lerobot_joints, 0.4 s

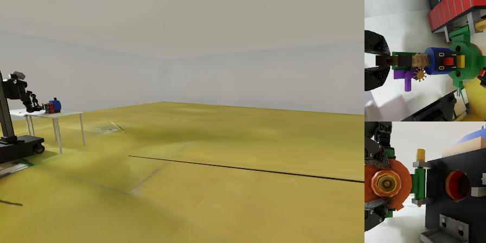R joints 13 -36 51 -98 -103 -13 33, 310 -13 120, 75 66 0, 3 -3 -100, 52. L joints -42 59 -61 -98 5 7 -69, 382 192 122, -16 -48 -86, -94 33 -1, 18. Camera -1644 -3842 562, 90 38 -21, 39 -92 0
{"right_j1.pos": 12.5, "right_j2.pos": -36.2, "right_j3.pos": 50.9, "right_j4.pos": -97.9, "right_j5.pos": -103.4, "right_j6.pos": -12.9, "right_j7.pos": 32.6, "right_grip.pos": 56, "left_j1.pos": -41.9, "left_j2.pos": 59.3, "left_j3.pos": -60.9, "left_j4.pos": -97.6, "left_j5.pos": 5.4, "left_j6.pos": 7.5, "left_j7.pos": -68.8, "left_grip.pos": 19}

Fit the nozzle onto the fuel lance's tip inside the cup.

{"right_j1.pos": 12.5, "right_j2.pos": -36.2, "right_j3.pos": 50.9, "right_j4.pos": -98.2, "right_j5.pos": -103.4, "right_j6.pos": -13.0, "right_j7.pos": 32.4, "right_grip.pos": 71, "left_j1.pos": -41.9, "left_j2.pos": 59.3, "left_j3.pos": -60.9, "left_j4.pos": -97.6, "left_j5.pos": 5.4, "left_j6.pos": 7.5, "left_j7.pos": -68.8, "left_grip.pos": 4}
